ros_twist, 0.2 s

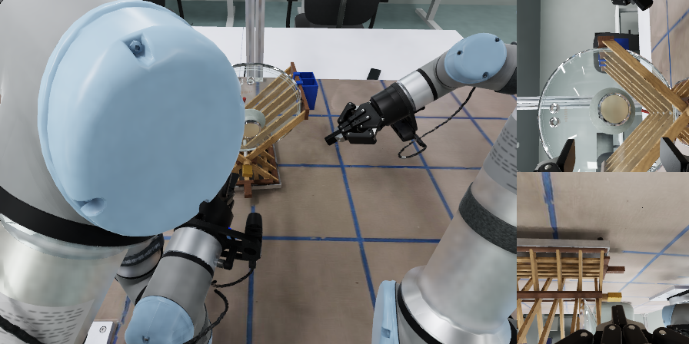R 471 -180 163, -16 82 -55, -98 -19 1, 0. L 333 32 225, 97 -24 1, 1 1 -100, 75. Camera -88 -10 630, 70 -1 -72, 0 -100 1

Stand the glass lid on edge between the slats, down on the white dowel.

finished: true
